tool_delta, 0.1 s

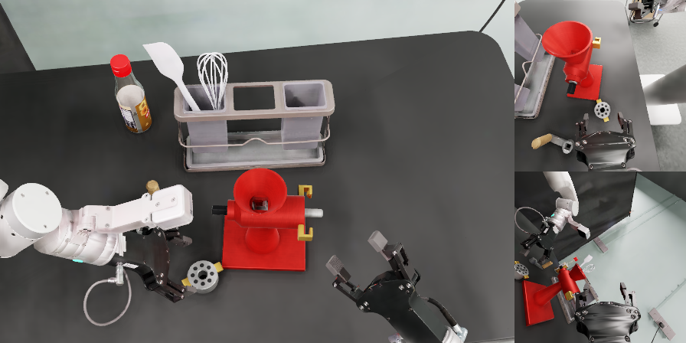R 121 640 244, -66 -37 66, 54 -84 7, 70. L -106 772 281, 64 77 8, 15 -2 -99, 68. Camera 841, 0 87 49, 100 0 0

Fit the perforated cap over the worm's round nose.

R500500500500500500501 L496497498498496504502
